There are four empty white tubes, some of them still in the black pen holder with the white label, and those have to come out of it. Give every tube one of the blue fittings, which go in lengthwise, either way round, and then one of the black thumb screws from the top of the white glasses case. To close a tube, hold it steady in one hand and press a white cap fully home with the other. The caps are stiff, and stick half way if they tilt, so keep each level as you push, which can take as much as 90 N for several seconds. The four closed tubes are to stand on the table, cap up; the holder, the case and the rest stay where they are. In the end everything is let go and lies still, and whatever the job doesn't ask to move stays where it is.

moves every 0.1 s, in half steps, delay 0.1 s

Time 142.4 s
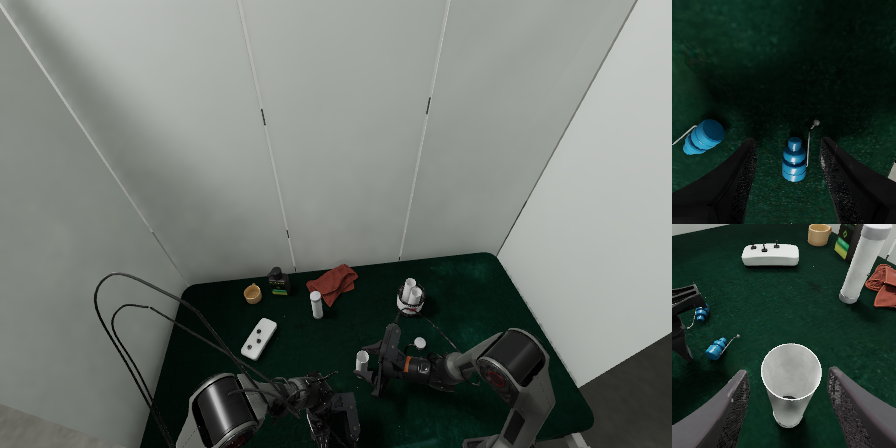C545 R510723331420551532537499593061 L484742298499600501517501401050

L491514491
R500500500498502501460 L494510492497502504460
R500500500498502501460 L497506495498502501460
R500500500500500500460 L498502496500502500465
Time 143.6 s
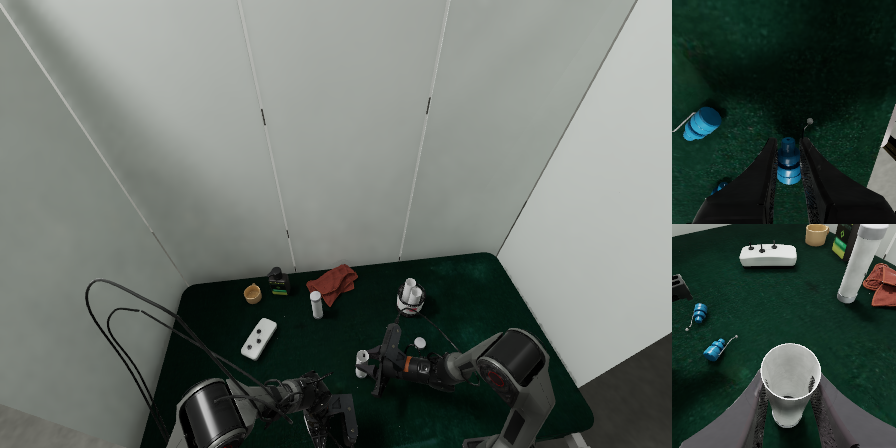C545 R510723331420550533538500592031 L483737297500600500515500401017

R468420485511482508490 L500366531511496461490
R447416475517470512490 L497358529514496457490
R443428471522466511490 L494374523516500461490
R444436470520468512490 L494388519516500465490
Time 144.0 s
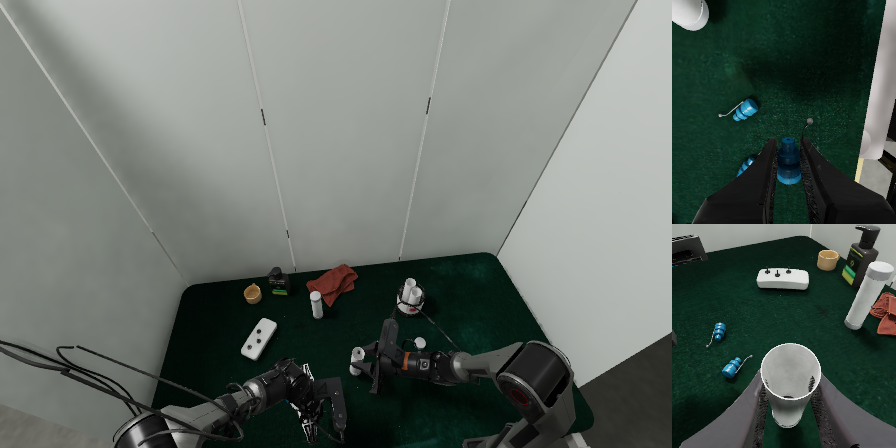C545 R504711328414544526527496596031 L483715301523597508518503402017

R451442474519470511490 L496400518516502469490
R449442474518472513490 L497402520517502471490
R449440474519472515490 L497398521520504469490
R451442474519472515490 L498396523521504471490
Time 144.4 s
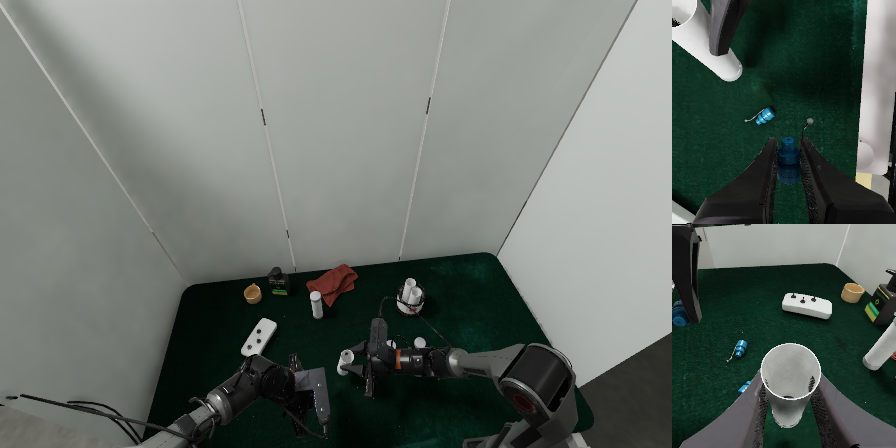C545 R496705324409538516512489599031 L481702303538591515518508402017

R451442474518470513490 L497394521524504472490
R452446473520470512490 L499394521525504474490
R455454473516472510490 L498400519524504477490
R468468481511480508490 L498422514518504482490
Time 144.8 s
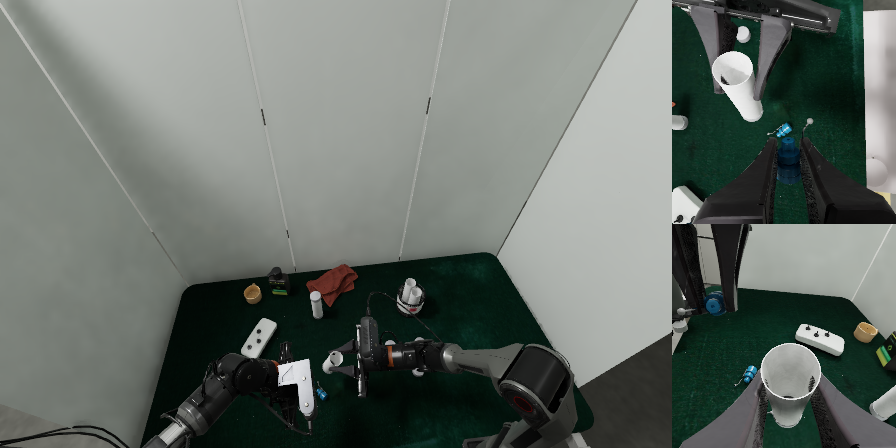C545 R490697321405531506500480598031 L481689306549584523517517403017

R474474484510484506490 L498430510517504485490
R475476486509486504490 L497436508516504487490
R475476486509486504490 L497438508517504489490
R478478489507488505490 L496444506515502490490
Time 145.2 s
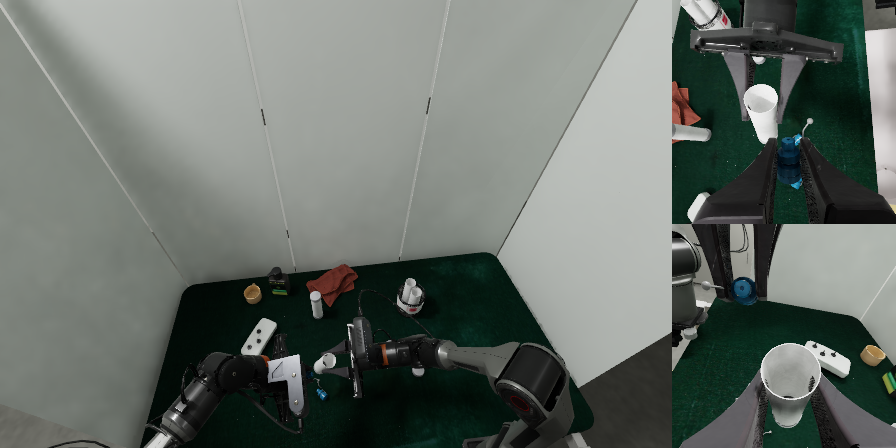C545 R486694318404528499492475596031 L481681308556578528516523404017

R483482488507490505490 L498450505513502491490
R485484492505490504490 L497456504512502492490
R487484491506492504490 L499458503510502493490
R487484493506492504490 L499458503510502493490
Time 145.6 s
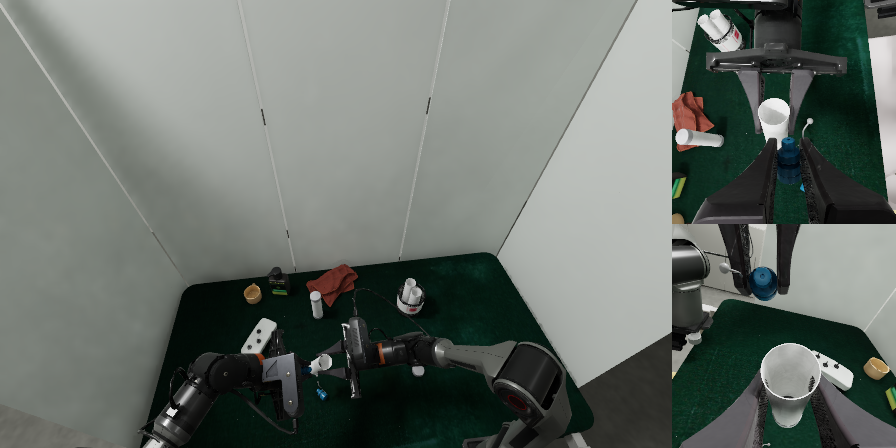C545 R483691317403526495488472595031 L480676309559574532516528405017

R487484493505492502490 L499458503510502493490
R487484493504492503490 L497460504510500493490
R490488494504494503490 L498466501508500494490
R492492497 L498472501506500495490
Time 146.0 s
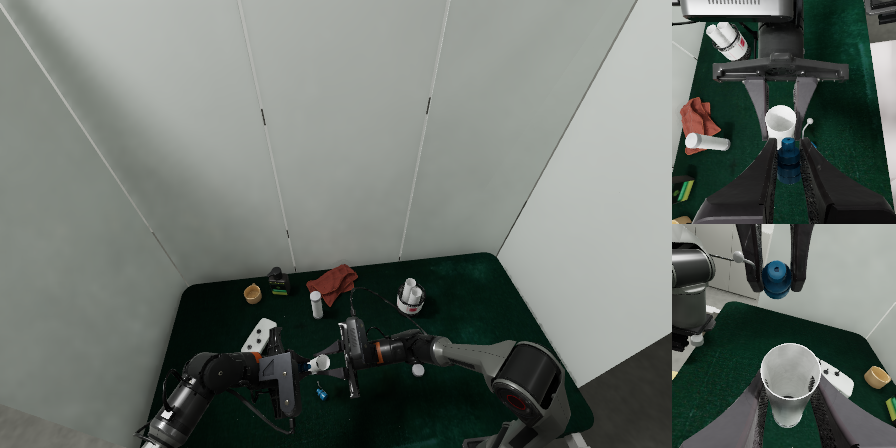C545 R482690316403525493485470594031 L480674309560572533516530406017

R495494498 L500476500
R495494498 L500478500
R495492498 L500478500
R495492498 L500478500
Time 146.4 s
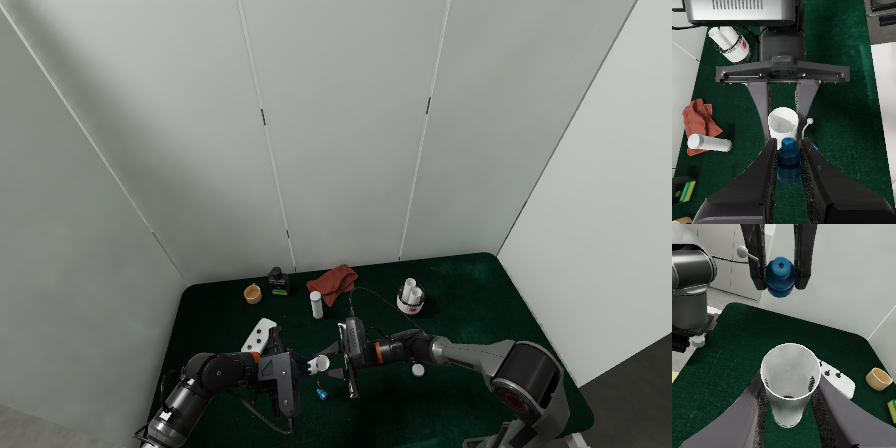C545 R482690316403525492485470594031 L480673310561572534516530406017

R496494500 L500482500
R497496499 L500488500
L500494500
hold
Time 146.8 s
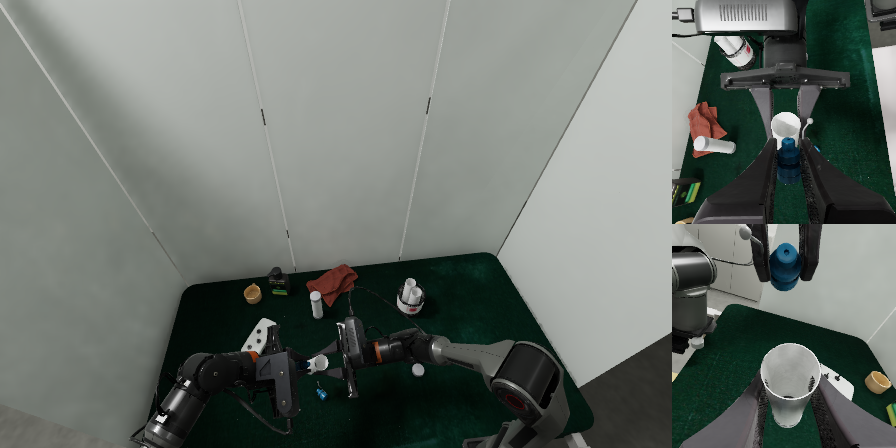C545 R481689316403524492484469594031 L480671310562570535516532407017

hold
hold
L525508510502504486490
L551518517503510471490
L561524523505512466490
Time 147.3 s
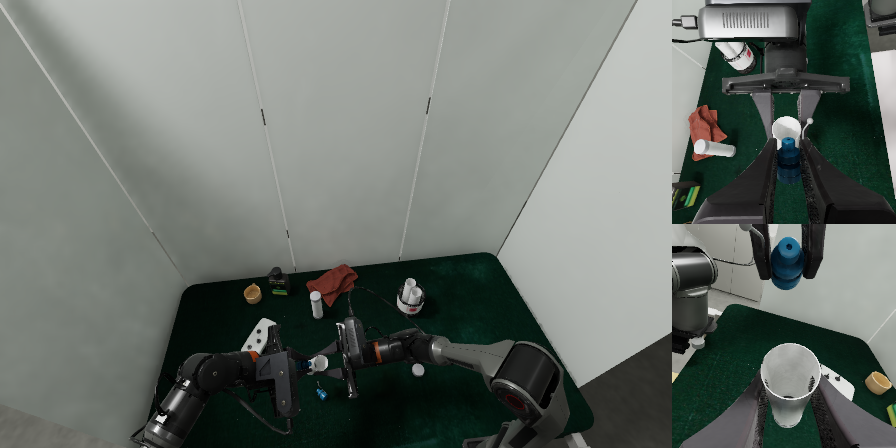C545 R481689316403524492484469594031 L482670310566567535517532407017

L555526524505510466490
L536532522502506472490
L521534519501504479490
L504538516499502489490
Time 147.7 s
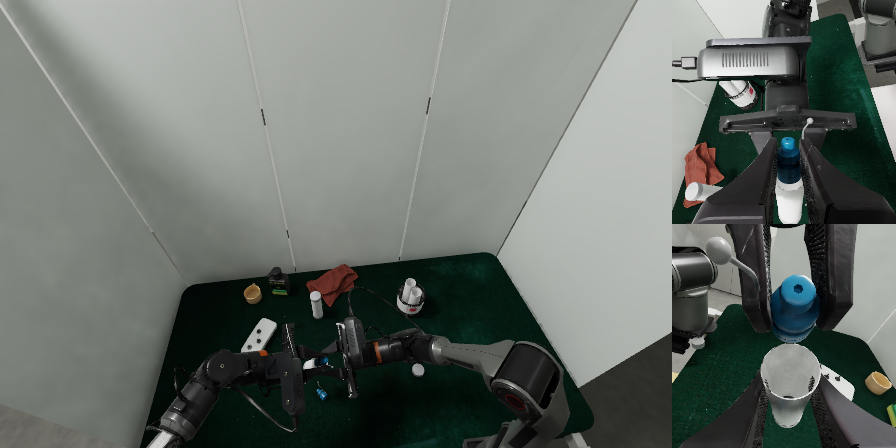C545 R481689316403524492484469594031 L491672312579552532516533407017

L496542513
L494534510
L496528505
L498522501
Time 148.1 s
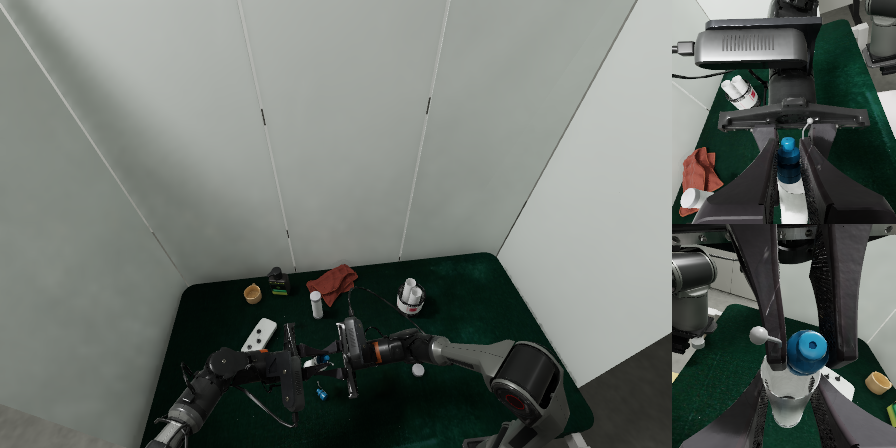C545 R481689316403524492484469594031 L491675315581548532517534407017

L498520501
L498520501
L498520501
L498516501496498502518
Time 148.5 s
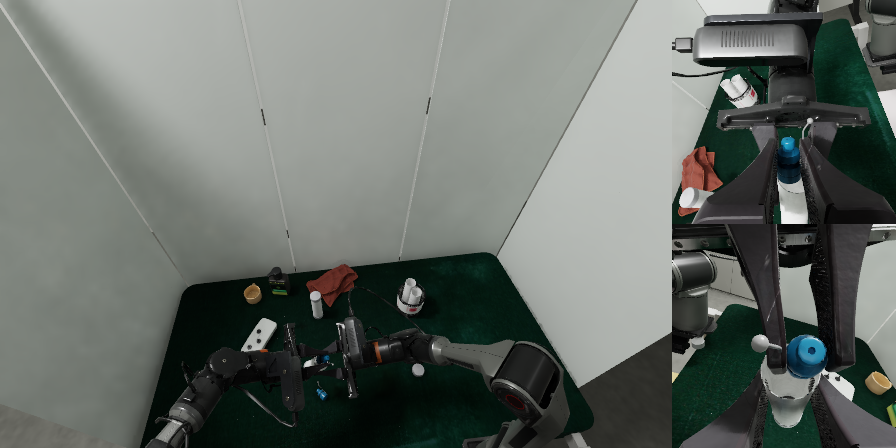C545 R481689316403524492484469594031 L490677315581549532517533407017

L498510501498498501518
L500506500498498501514
hold
hold
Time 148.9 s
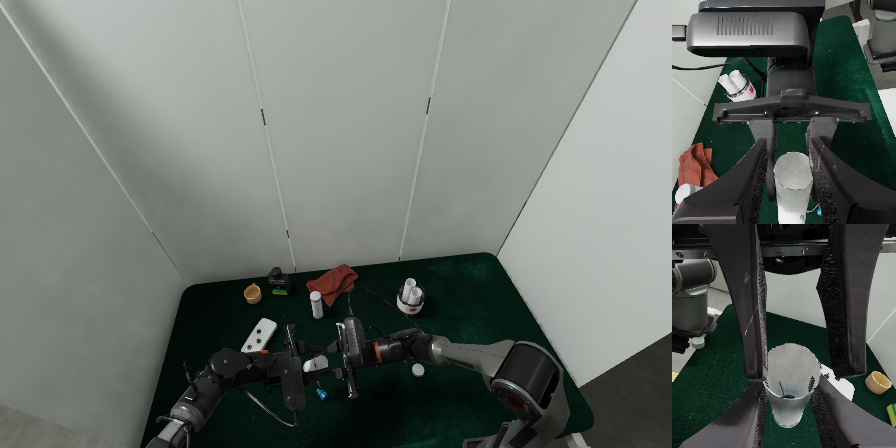C545 R481689316403524492484469594031 L490678315581550532518532407033

hold
hold
L482478487
L462456474497498499500
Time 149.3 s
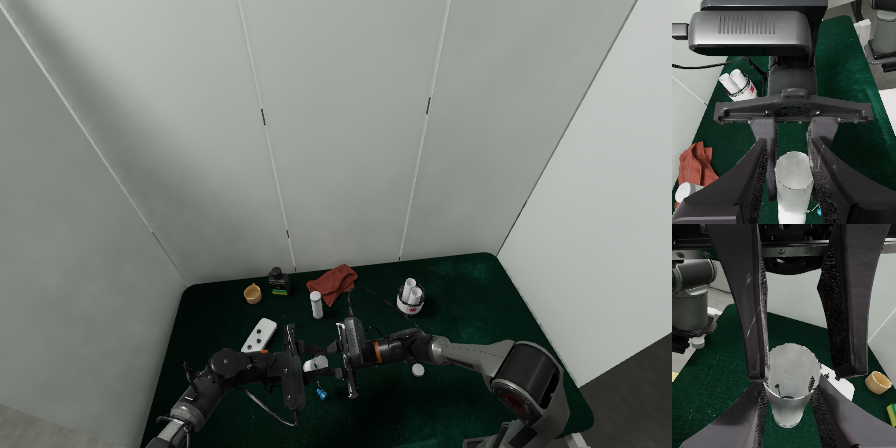C545 R481689316403524492484469594031 L490678315580550533519531407033

L441458481489492505500
L433466492482486514500
L437496521480482517490
L444516540480482519490
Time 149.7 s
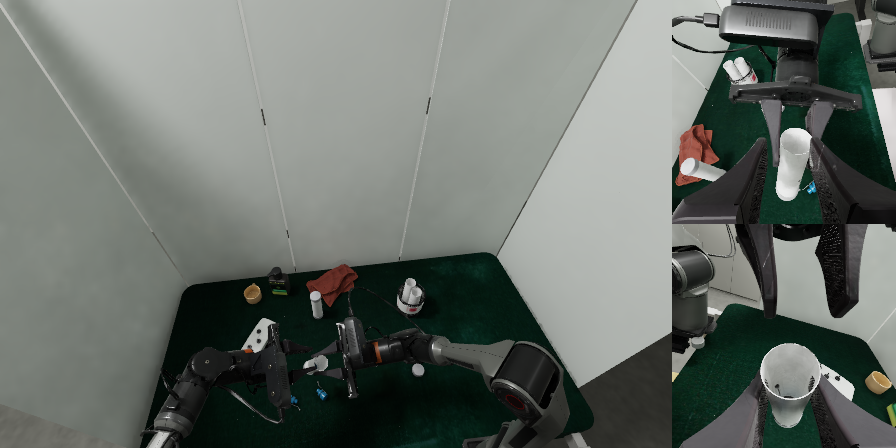C545 R481689316403524492484469594031 L481674314576555534524524406031

L450528552483484520495
L451536558483484520500
L451542558485484519500
L449544562487484518500
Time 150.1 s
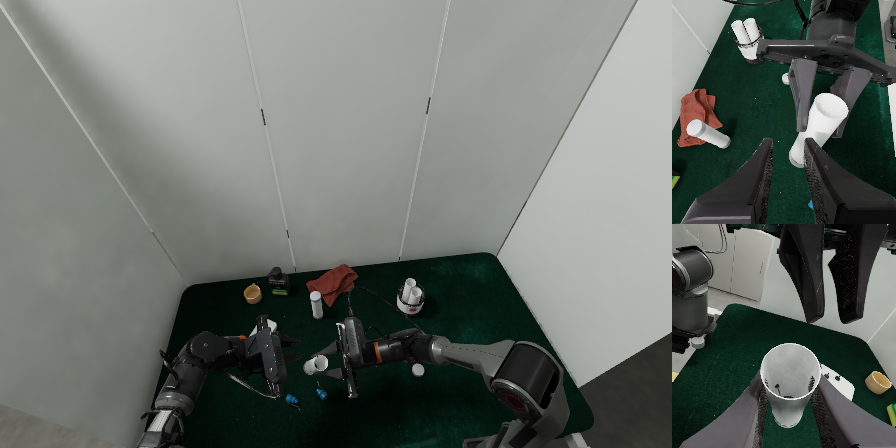C545 R481689316403524492484469594031 L473679322567566533531516406024

L463526546493490513500
L461526547494490514500
L457532549492488515500
L449542558490486516500
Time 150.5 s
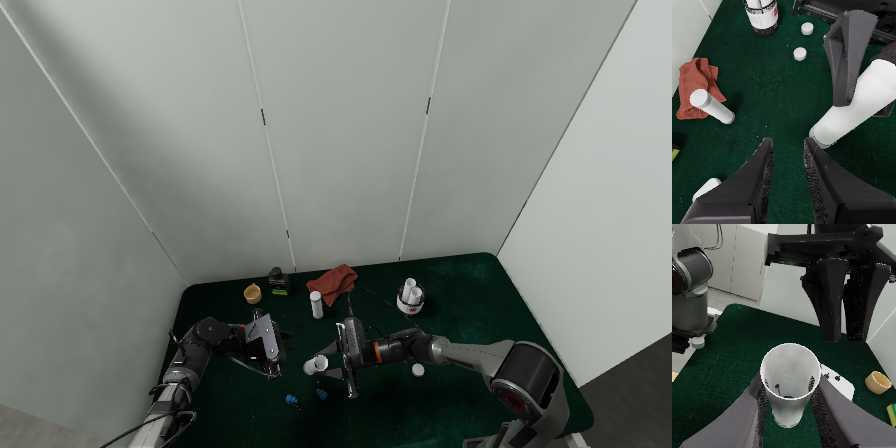C545 R481689316403524492484469594031 L467687330559574531537509407024

L461530542496490513500
L458530541496492513500
L455536543492490515500
L445546550490488516500
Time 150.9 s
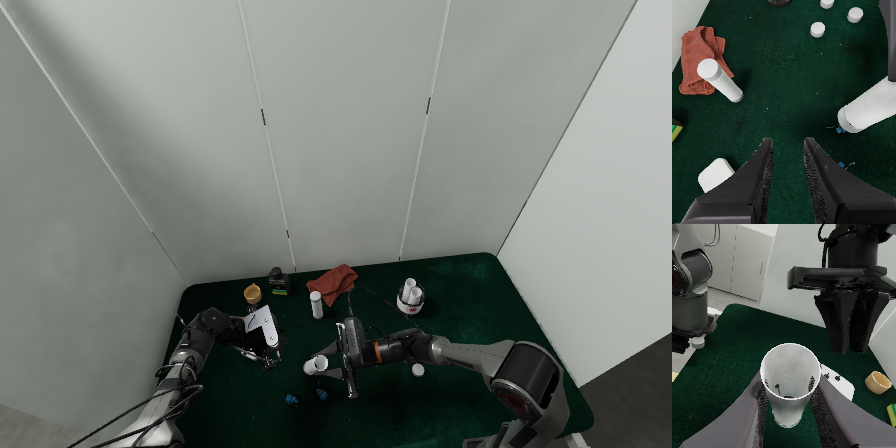C545 R481689316403524492484469594031 L460694336552580530542506409024

L458532537493492513500
L456532536496492513500
L449538537494492514500
L443548542490490516500
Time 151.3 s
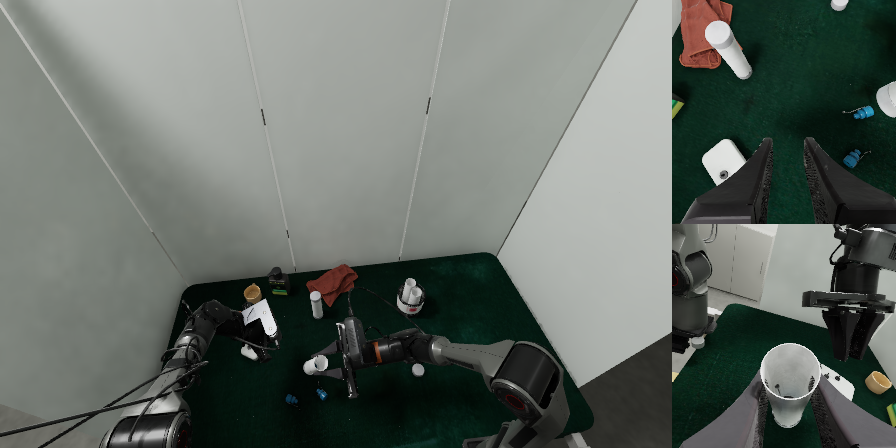C545 R481689316403524492484469594031 L455700341546584527546504411024

L456534532495494512500
L453536531495494512500
L448540531494494514500
L443548534492494515500
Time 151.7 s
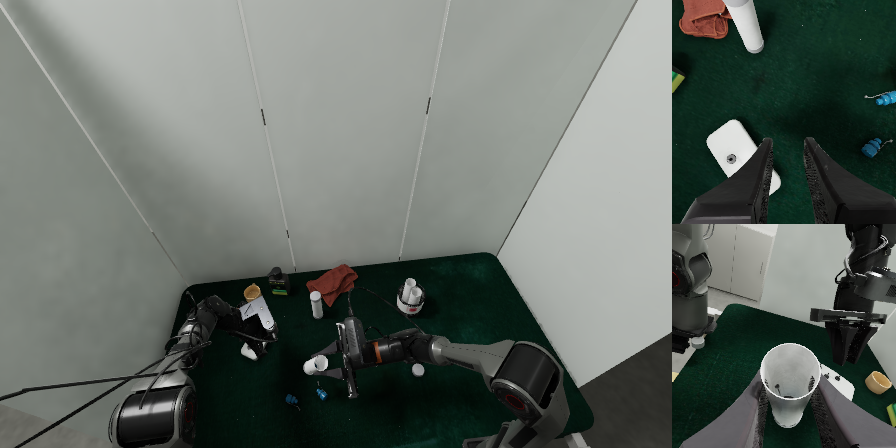C545 R481689316403524492484469594031 L448708346540588524550501413024

L454536528495494512500
L458530524497496511500
L463524521498496510500
L466522517498498510500
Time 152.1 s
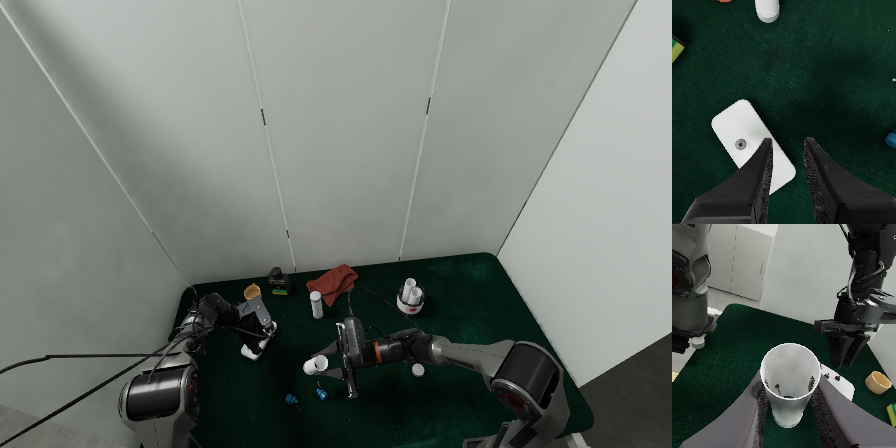C545 R481689316403524492484469594031 L441717349534592520553499415024

L468518516498498510500
L472514516499498507500
L476510514499498507500
L478508514
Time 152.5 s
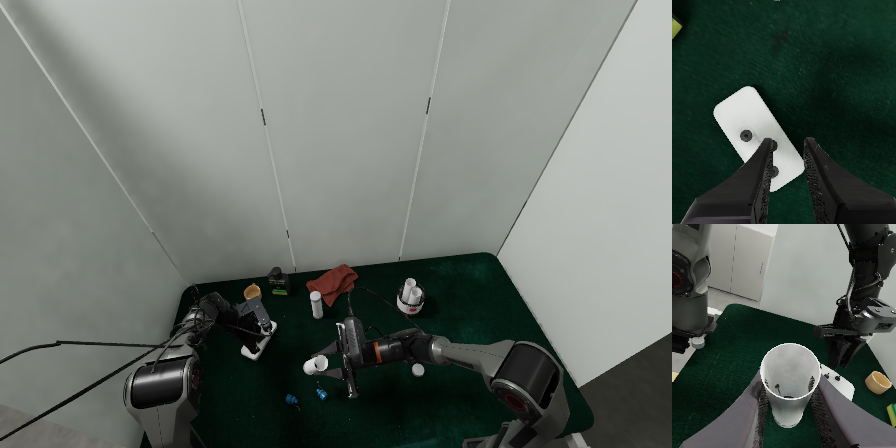C545 R481689316403524492484469594031 L438720350531593518554498416024

L480506513
L478506514501500506500
L480506513501500506500
L483502511
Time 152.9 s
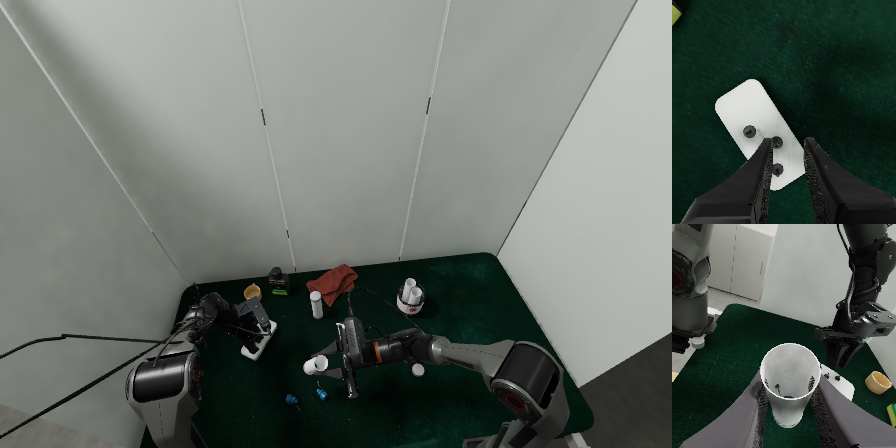C545 R481689316403524492484469594031 L436723351530594517555497417024

L487498509
L489494510
L489492510
L489492510
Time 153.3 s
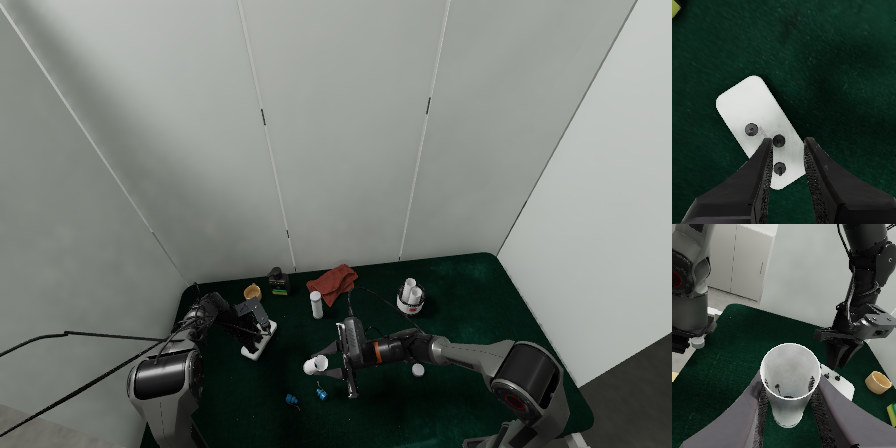C545 R481689316403524492484469594031 L435723351529594517556497417024

L492494506
L495496503
hold
hold
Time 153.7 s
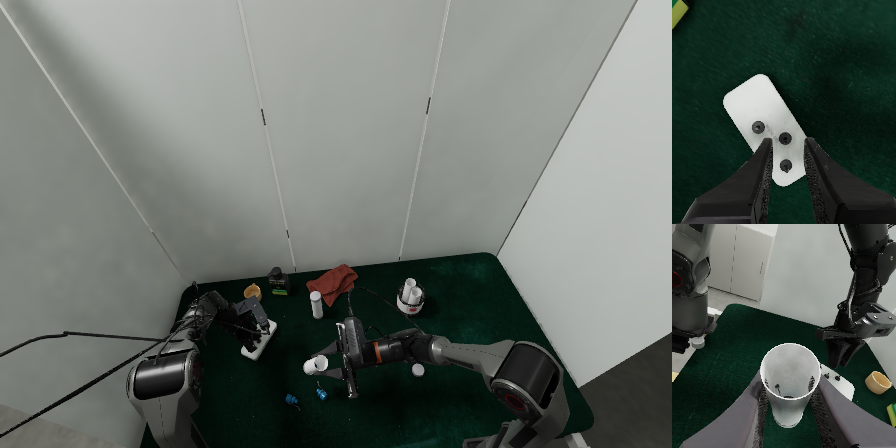C545 R481689316403524492484469594031 L434723352528594517556499417024

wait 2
L501520502
L500542504
L500554504
L504558498
L505546493
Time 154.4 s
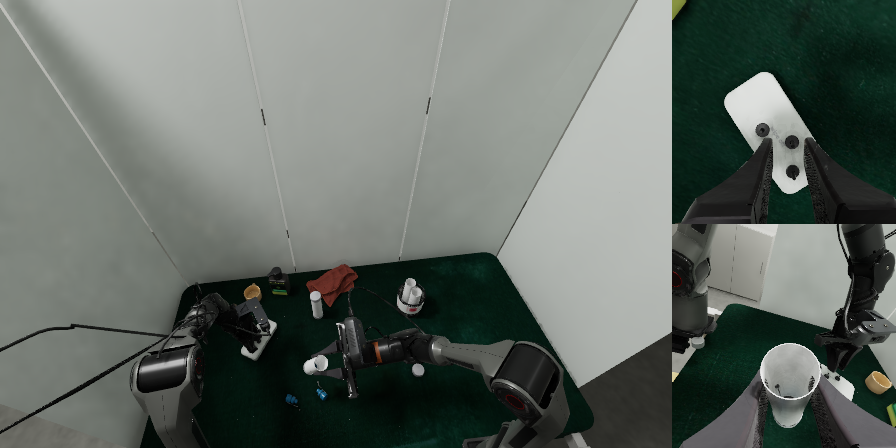C545 R481689316403524492484469594031 L433728354527595518555500417024

L507538492
L507524492
L507516492
L507510492
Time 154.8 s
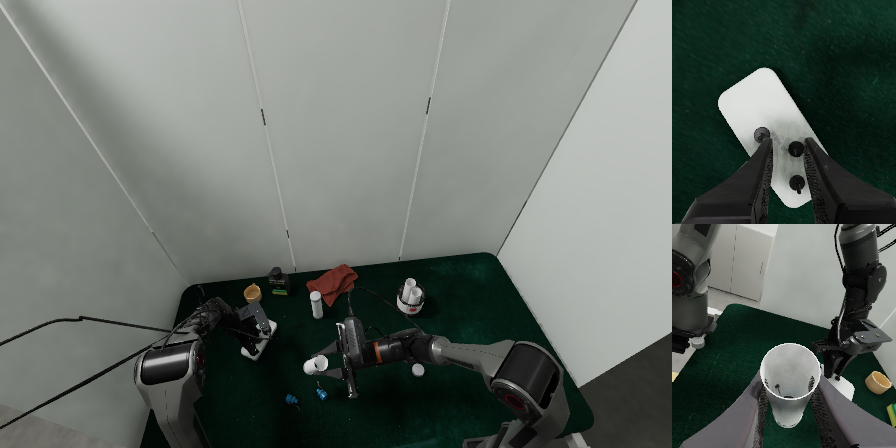C545 R481689316403524492484469594031 L433732354527594519555501417024

L506510490
L506510490
L505508493
L504504495499500498476
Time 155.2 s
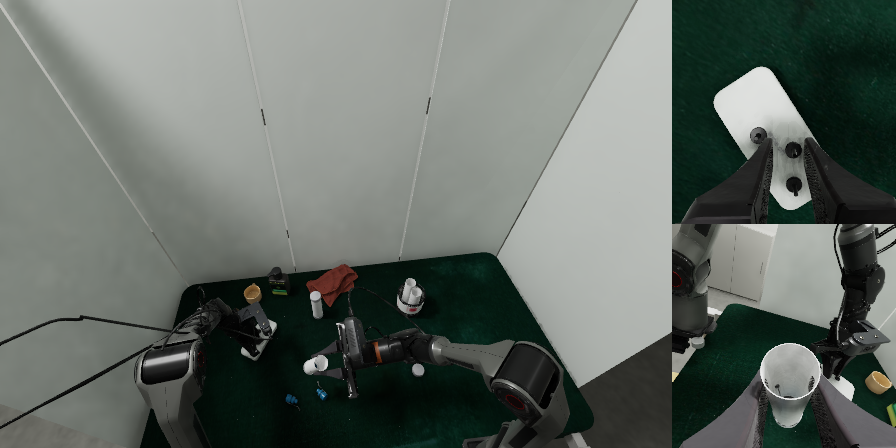C545 R481689316403524492484469594031 L433733353527594518556500417024

L501502497500500500476
L500500500500500500489
hold
hold
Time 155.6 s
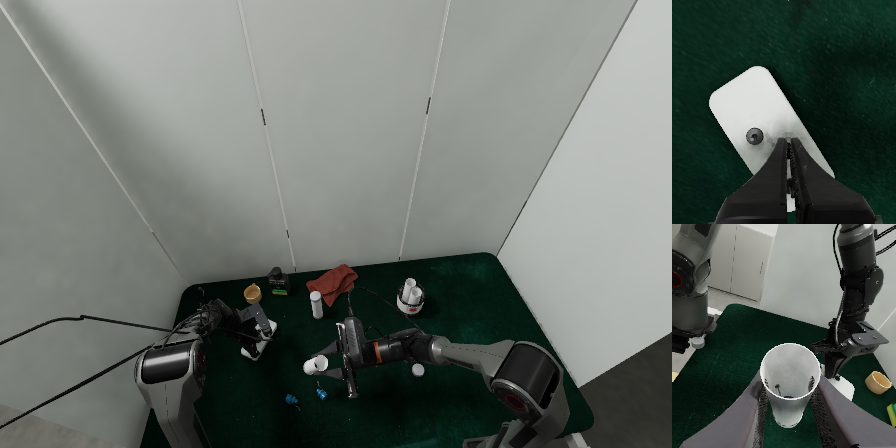C545 R481689316403524492484469594031 L434734353528594518556499417002

hold
L504472498
L509444495503502501498
L523414484505504502498
L535396476508506503498
L552392460511508503498
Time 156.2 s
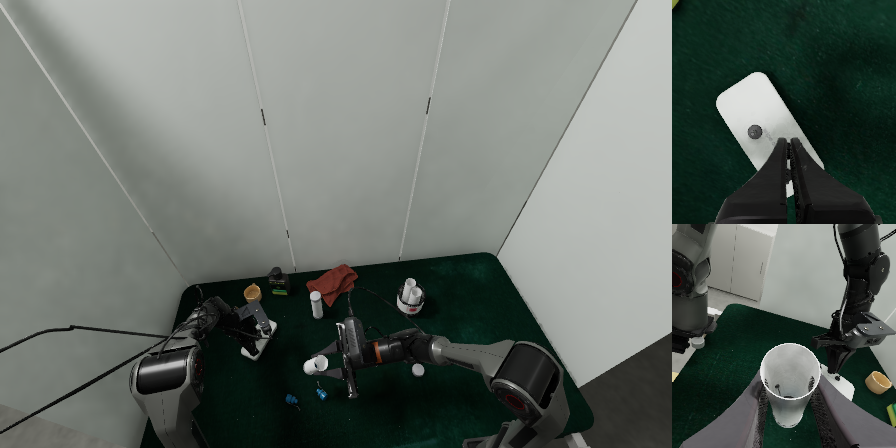C545 R481689316403524492484469594031 L435726352527594520555502417002

L560396445511510503498
L566402435513512504498
L567402432515512503498
L568406432517514503498
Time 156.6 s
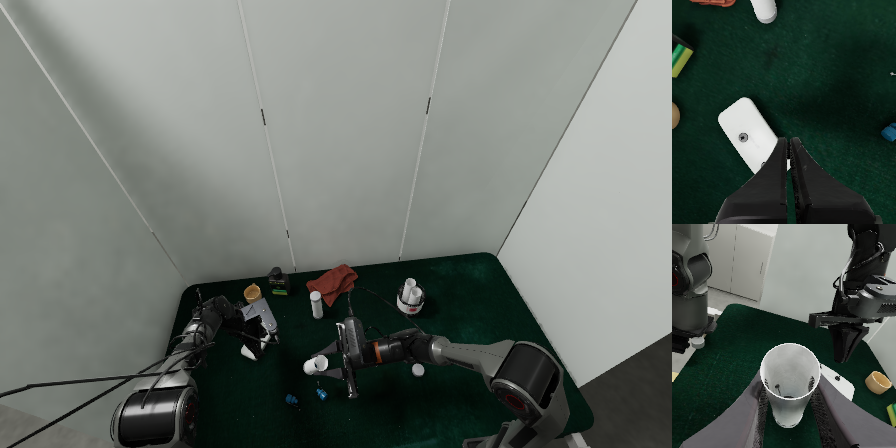C545 R481689316403524492484469594031 L446707343527592527549511414002

L568408432519514502498
L569412429518516500498
L570412426520518499498
L572416425519520497498
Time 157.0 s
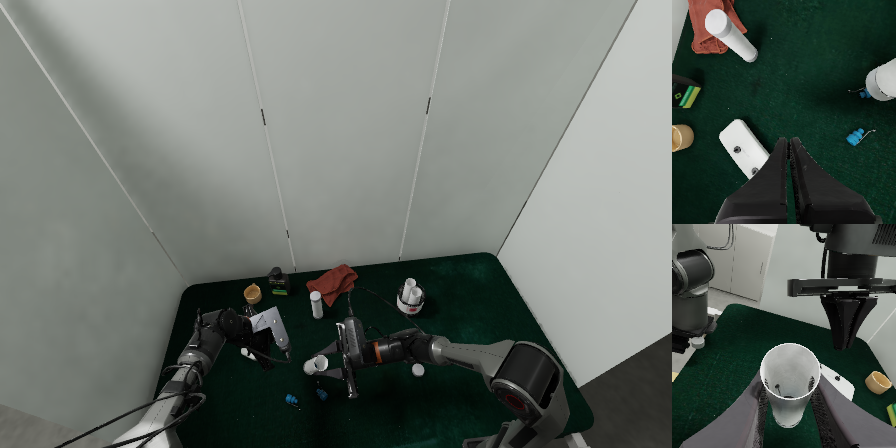C545 R481689316403524492484469594031 L457693334529589534542520412002

L574420424518522495498
L575424422515526495498
L575424423514526493498
L575422422512528492498
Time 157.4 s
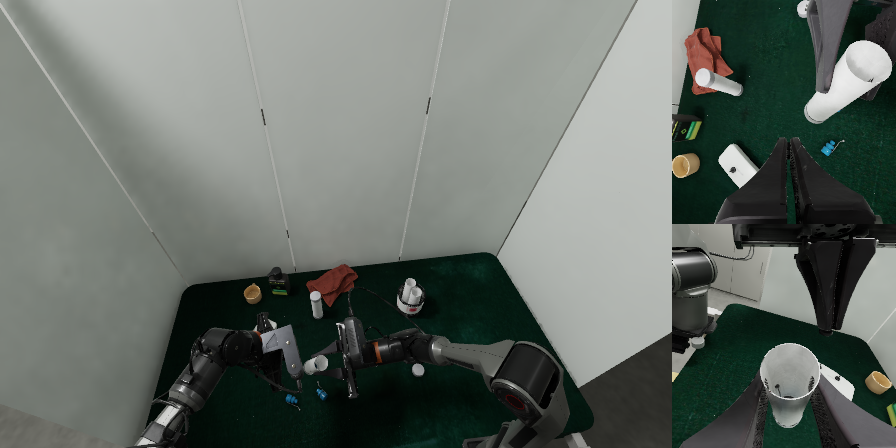C545 R481689316403524492484469594031 L470682321537585537529527408002

L574420420512528492498
L546442445508518494498
L520464474504508495498
L502482495
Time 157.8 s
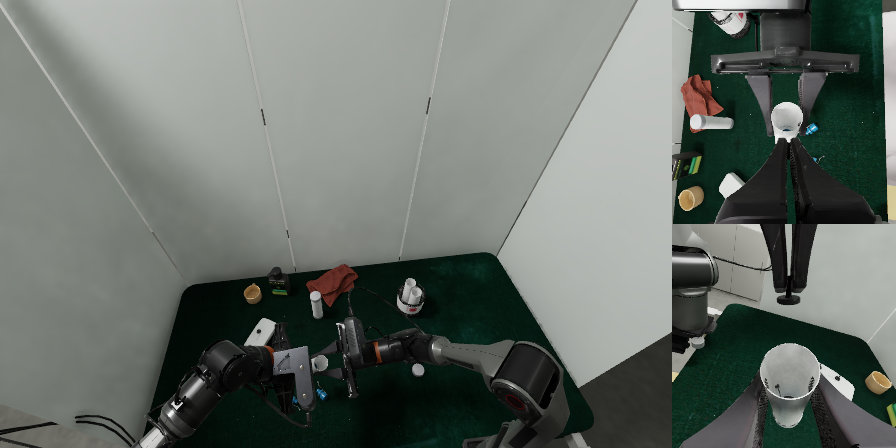C545 R481689316403524492484469594031 L481672310545583534516530406002

L497486499
L498486501
L500486500
L500486500
L500490500
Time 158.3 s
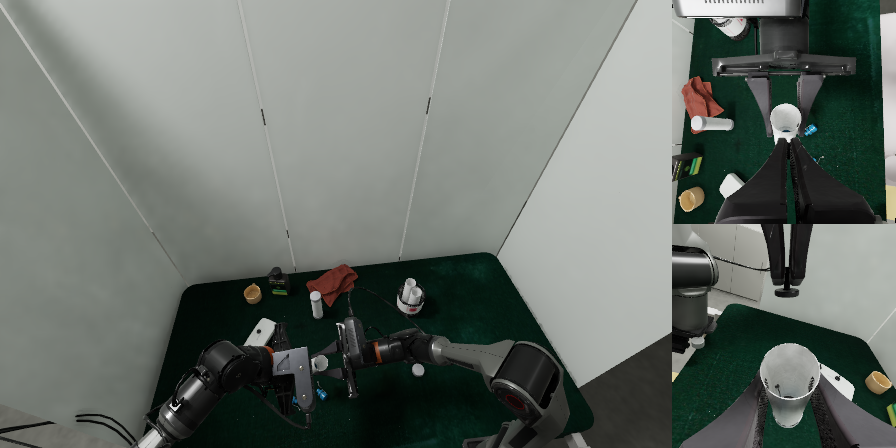C545 R481689316403524492484469594031 L481671310545582534516531406002

L498496501
hold
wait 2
L524512508
L549524518
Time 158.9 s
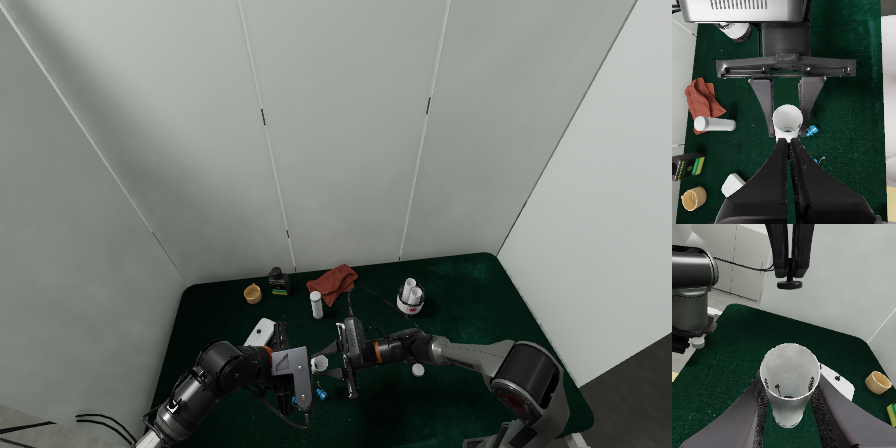C545 R481689316403524492484469594031 L481670310546582535516531406002

L552534523502500499498
L543540527
L523544522
L507542514
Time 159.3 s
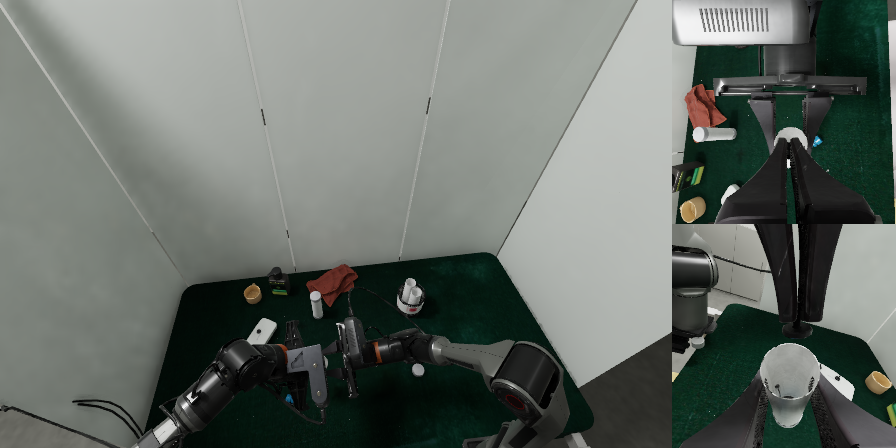C545 R481689316403524492484469594031 L487674313546581536517532407002

L502532508
L505522504
L505516502
L505516502
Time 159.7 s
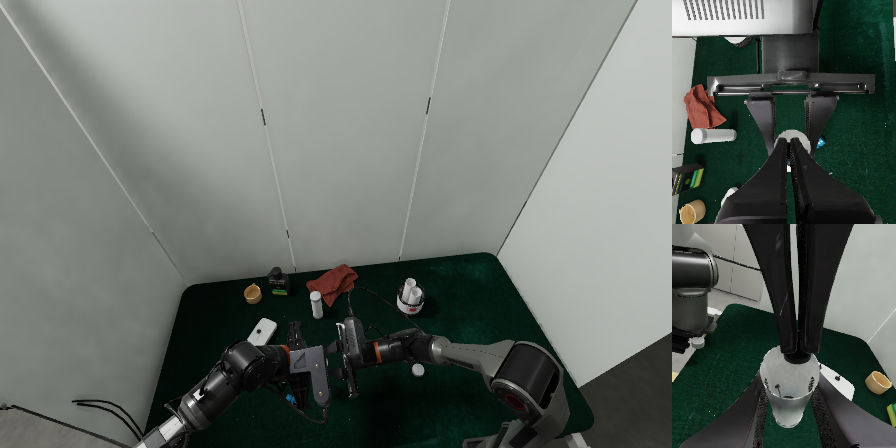C545 R481689316403524492484469594031 L487677314546581537516533407002

L504516503
L504516503
L503512501497500499518
L503508501499500498518
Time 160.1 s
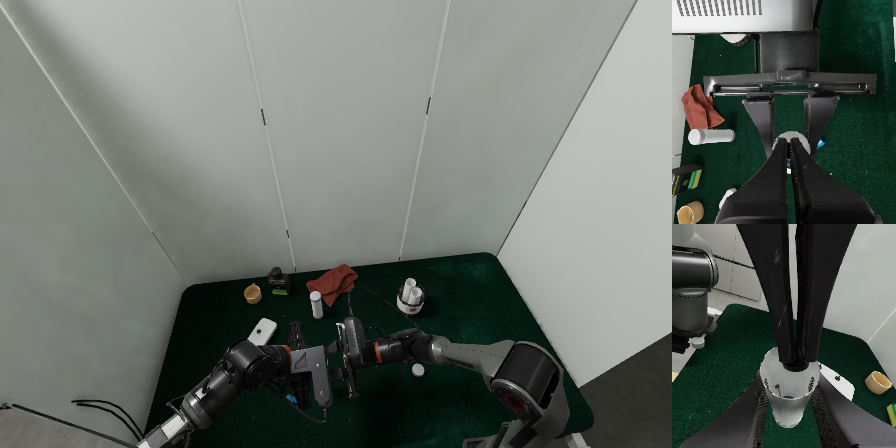C545 R481689316403524492484469594031 L488678314546581536516532407004

L501504502500500500512
hold
hold
hold
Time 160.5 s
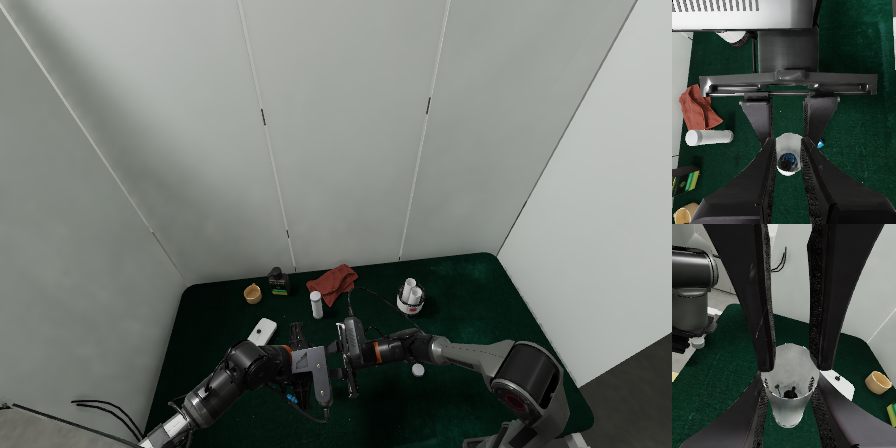C545 R481689316403524492484469594031 L488679314546581536516532407018

R522520511498504496490
R542538521495506496490
R549544522495506496490
R560544521494512492490 L511516508504496498500
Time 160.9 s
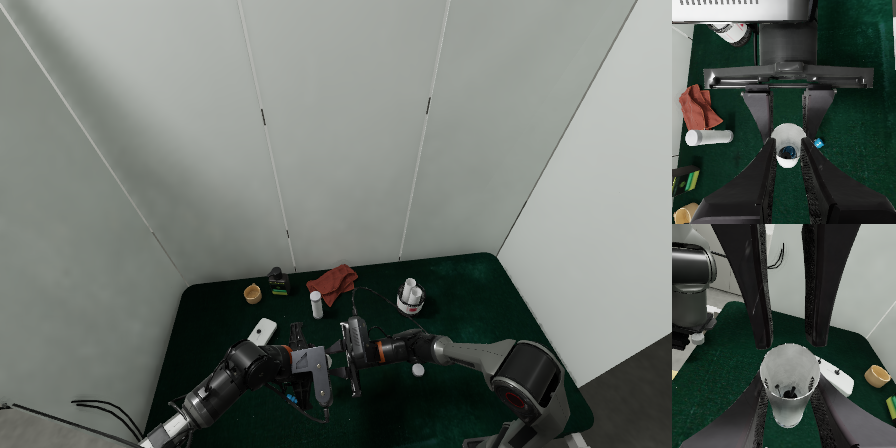C545 R486692318403525494486471595031 L488679314546581536516532407018

R569546516491516487490 L523532515509494495500
R581546517487520484490 L531546522512492494500
R558530513492514488490 L526536516509494495500
R561530514492518488490 L529534512510496493500
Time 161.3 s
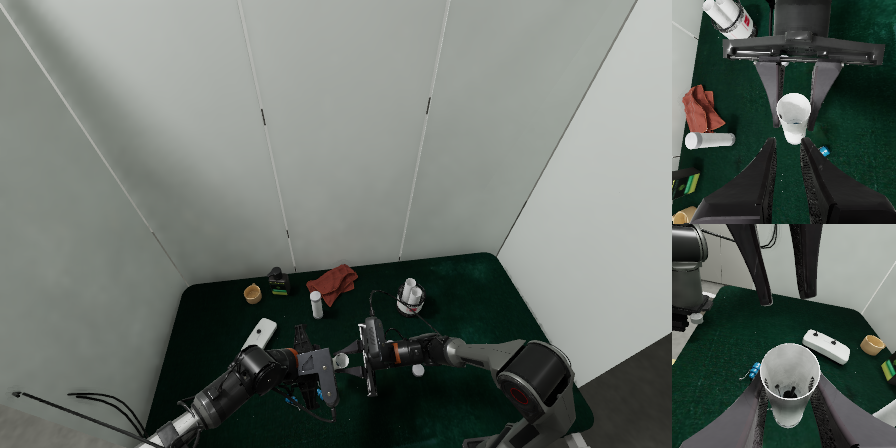C545 R495698320405530499492476597031 L491684317546579541520535409018

R569534516489522488490 L535536511511496490500
R582540519486526485490 L539544511512496489500
R586544519485530483490 L544546511512498487540
R586544519486530485490 L546546510511500486540
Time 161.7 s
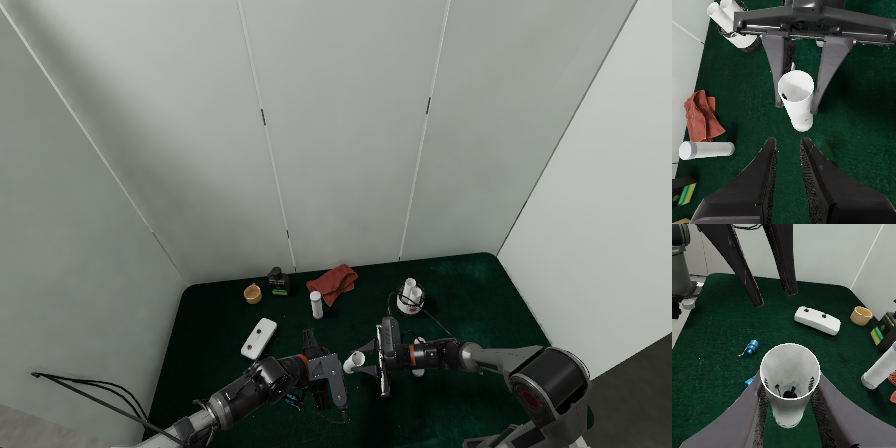C545 R506702323407535508502483598031 L496691319548574546524539411026

R581542517486528487490 L545542509510500484528
R575540516485528488490 L551548508505502479509
R574538514485530488490 L556554509503502476500
R574538514485530488490 L559556510502502474500
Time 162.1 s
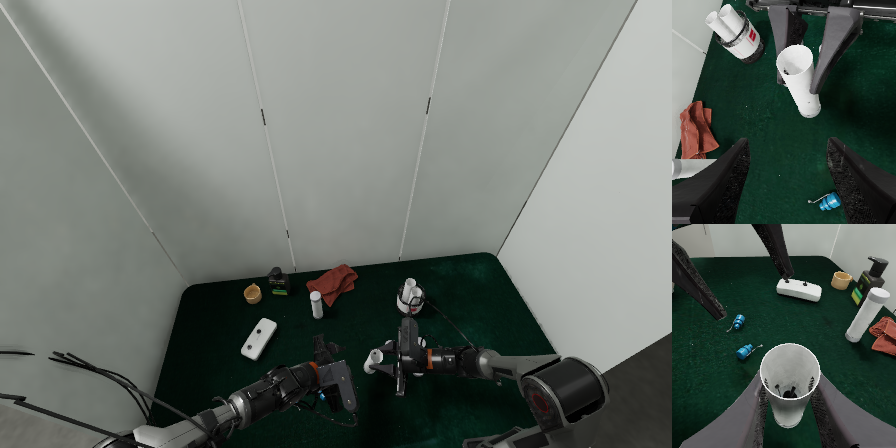C545 R518707326411541520517490598031 L503700321554568549528541413061

R576544513483532488490 L562556511496504471500
R578550512481532489490 L565556509492506466500
R567546508485528492490 L555546503490506471500
R549560504487520493490 L550544506487504471500
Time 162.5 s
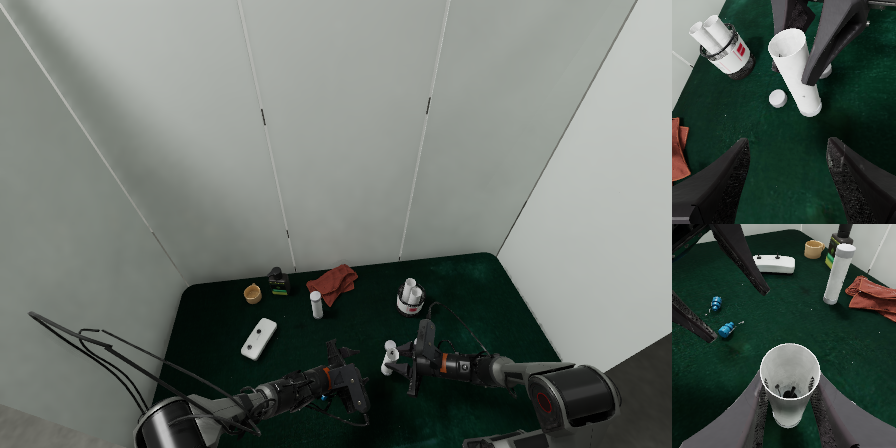C545 R530713329418547532534497594031 L513711323564561547532535412061

R533574499492512493490 L547542508485504470500
R523568497495508496490 L539534507486504473500
R514540497499506498490 L538528503486504473500
R508518498 L538520503486504473500
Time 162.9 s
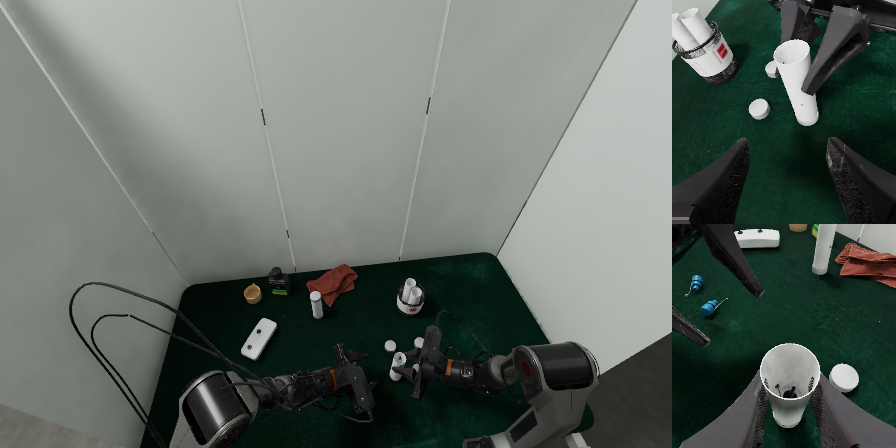C545 R535723329422551535541500591031 L519720324572556541534523409061

R504508495 L535516507487504475500
R504508494 L530508505490504480500
R504508494 L524504503491504482500
R503508492 L521504501492502484500
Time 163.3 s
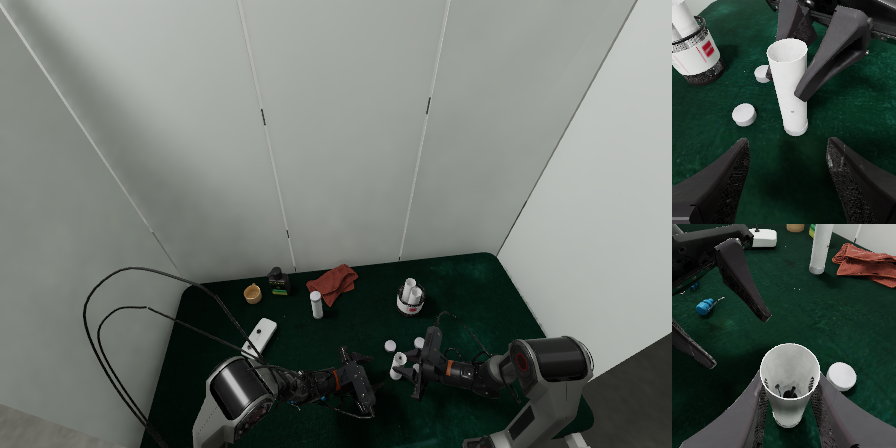C545 R535723329422551536541499591031 L523725324578551536535512407061

R504508494 L517504503492502484500
R504508494 L517504503493502486500
R502508495 L517502503493502486500
R503506496 L519502502493502486500
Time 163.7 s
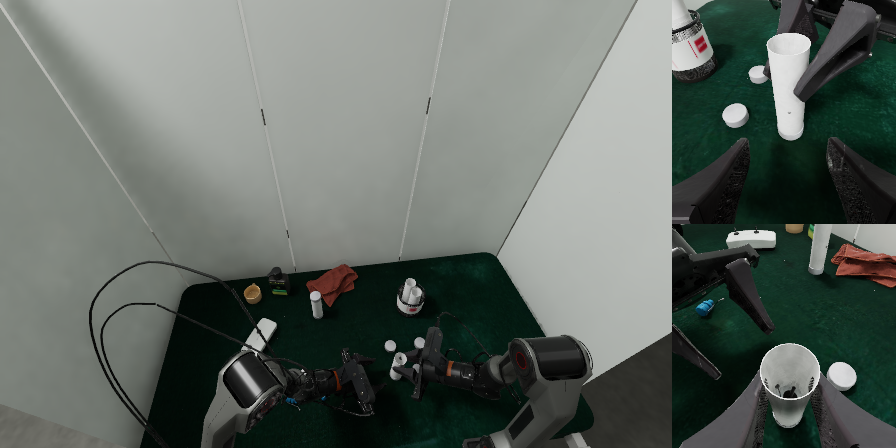C545 R535723329421550537542500591031 L524727324581548534536504407061

R501506497 L514498502496502488500
R501506497 L513494503498502492500
R501506497 L508490503501502493500
R502506499 L508490503
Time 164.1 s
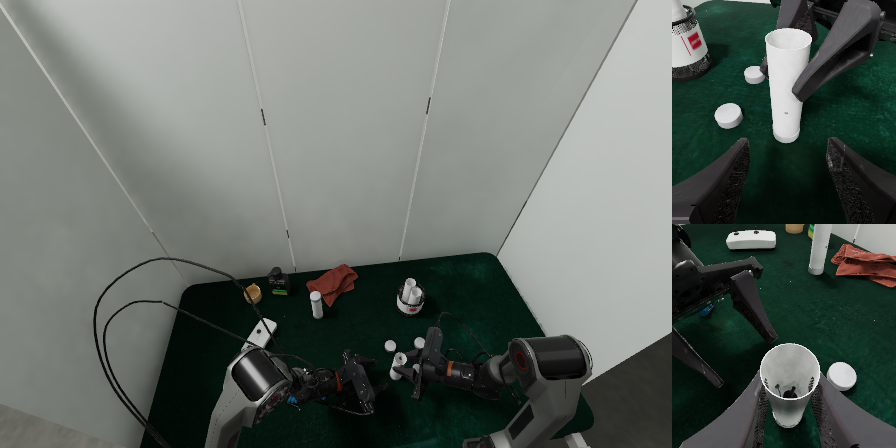C545 R535723329421550537542500591031 L526729324583545532536500407061

R502504499 L508490503
R502504499 L507490501
R502504499 L505492502
R502504499 L503494501
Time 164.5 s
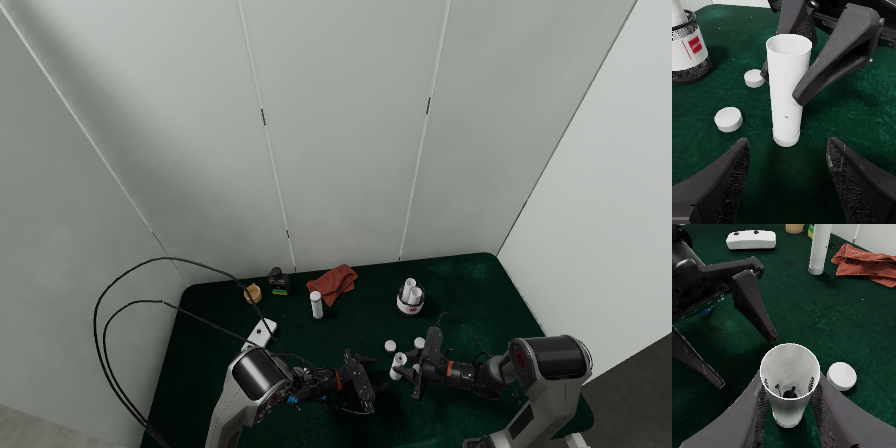C545 R535723329421550537542500591031 L526728324584544532535500406061

R502504499 L503496501
R502504499
R502504499
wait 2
R502502499498500501526 L520508508
R502500499500500500526 L539514514
